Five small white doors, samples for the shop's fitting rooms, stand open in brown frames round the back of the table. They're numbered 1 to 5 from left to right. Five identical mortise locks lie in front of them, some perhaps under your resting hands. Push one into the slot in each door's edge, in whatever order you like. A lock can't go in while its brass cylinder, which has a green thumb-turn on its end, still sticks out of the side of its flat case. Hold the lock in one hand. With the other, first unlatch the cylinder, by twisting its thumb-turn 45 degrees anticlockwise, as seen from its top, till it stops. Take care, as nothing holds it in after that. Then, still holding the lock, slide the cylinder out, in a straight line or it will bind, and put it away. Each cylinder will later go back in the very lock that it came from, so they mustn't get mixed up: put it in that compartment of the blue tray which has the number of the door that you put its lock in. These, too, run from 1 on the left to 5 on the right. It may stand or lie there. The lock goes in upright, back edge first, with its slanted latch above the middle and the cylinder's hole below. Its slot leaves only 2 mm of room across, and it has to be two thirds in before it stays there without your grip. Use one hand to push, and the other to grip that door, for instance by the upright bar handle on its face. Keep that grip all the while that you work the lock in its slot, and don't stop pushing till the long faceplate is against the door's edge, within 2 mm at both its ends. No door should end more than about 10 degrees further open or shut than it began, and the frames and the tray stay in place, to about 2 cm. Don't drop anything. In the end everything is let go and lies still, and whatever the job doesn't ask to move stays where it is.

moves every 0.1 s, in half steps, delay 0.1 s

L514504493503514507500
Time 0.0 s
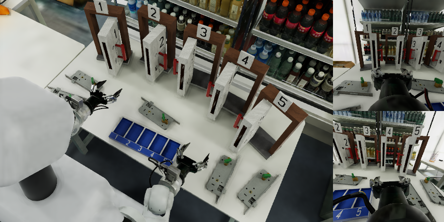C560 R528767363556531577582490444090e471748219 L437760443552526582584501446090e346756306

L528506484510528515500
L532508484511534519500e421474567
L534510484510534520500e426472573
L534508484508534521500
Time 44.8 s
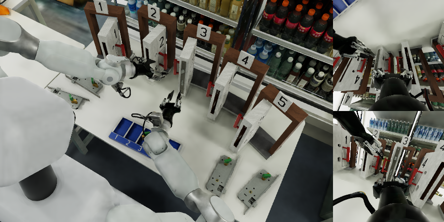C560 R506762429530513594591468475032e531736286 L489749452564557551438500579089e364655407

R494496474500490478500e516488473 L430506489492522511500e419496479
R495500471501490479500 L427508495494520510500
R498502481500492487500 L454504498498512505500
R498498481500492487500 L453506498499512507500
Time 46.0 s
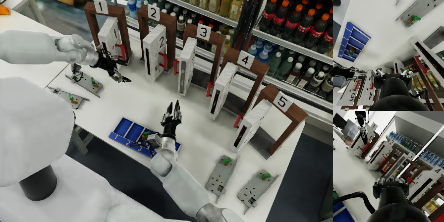C560 R503760414516502599573432490032e540726274 L451755449564575519476495597089e336651396

R499498465500494478500 L426512513504520513500e471508485
R496496464500494478500 L431508513503520512500
R500498462499494476500 L429508514502522514500
R498496463499494479500 L431506518502520514500
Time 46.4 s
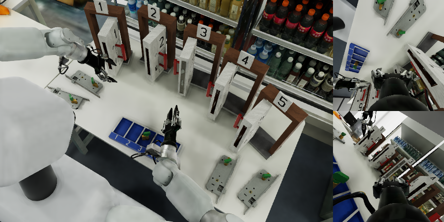C560 R501760407511500599561421493032e542722269 L436758450558581511494491599089e331651393

R499498465499494479500e508484470 L430506520504520513500
R496496464499494476500e506486471 L430508520504520513500
R498500463498496477500 L431508522502520514500
R496500464499496479500 L432508524502520514500
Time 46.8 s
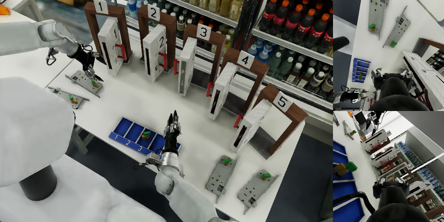C560 R501759399507498600546411495032e544718264 L422760453551586504510489599089e330649392

R495500462500494478500 L431506527502522514500e507500505
R499498465500496478500 L434506525501520515500e508502507
R500498467499496479500 L437508530501520515500
R493496468500496478500 L438510532502522517500
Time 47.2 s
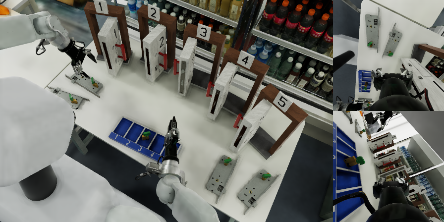C560 R499759392503498600531405497032e545714259 L408761458541591497527491596089e332649393

R497498470499496479500 L436512533502520517500
R496498473499494479500 L439516534499520516500
R499498479499496479500 L442518537496520515500
R498500483500496482500 L446520535496516515500
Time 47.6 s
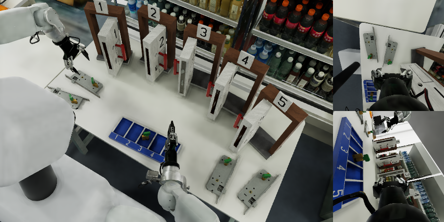C560 R498759386499497600516401498032e547711256 L396762464531595491543494590089e339649397

R497498490499496489500 L464514526499510512500
R503500496499498489500e498498486 L477518518500510509500
R502498499499498489500e497502488 L484524512497512508500
R504500500498500492500 L486526509497510508500
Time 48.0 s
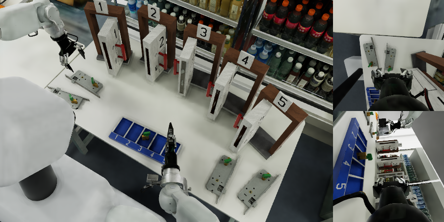C560 R497759385496498600506400498032e547709255 L389766469522597488551499586089e345651401

R504500500501500493500 L489522510496508506500
L492516506498506505500
R503500501500500496500 L495514507498506505500
R500500500499498494500 L494514505497506504500
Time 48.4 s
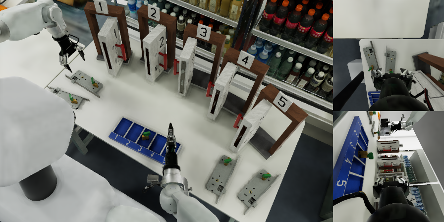C560 R497759384496498600502400498032e547709254 L386769471518597485555503583089e350654404

R500500500499498494500 L494514505497506504500
L494514505497506504500
Re497504488 L499510503
Re497504488 L502506499
